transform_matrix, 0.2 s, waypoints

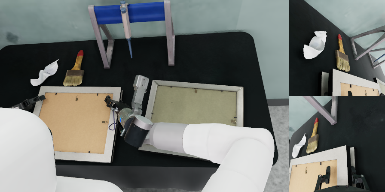R 470 66 48, 69 51 -51, 4 -73 -68, 45. L 465 377 50, 69 -55 -46, -3 -67 75, 46. Camera 11 -208 875, 50 17 -85, 9 -99 -14
right matrix: 0.722 0.040 0.690 0.470 -0.451 -0.730 0.514 0.066 0.524 -0.683 -0.509 0.048; gripper: 0.045
left matrix: 0.720 -0.033 0.693 0.465 0.502 -0.666 -0.552 0.377 0.480 0.745 -0.463 0.050; gripper: 0.046

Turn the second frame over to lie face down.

right matrix: 0.720 0.041 0.693 0.471 -0.454 -0.728 0.514 0.057 0.525 -0.685 -0.505 0.050; gripper: 0.046
left matrix: 0.718 -0.038 0.695 0.467 0.499 -0.668 -0.551 0.388 0.486 0.743 -0.461 0.052; gripper: 0.047
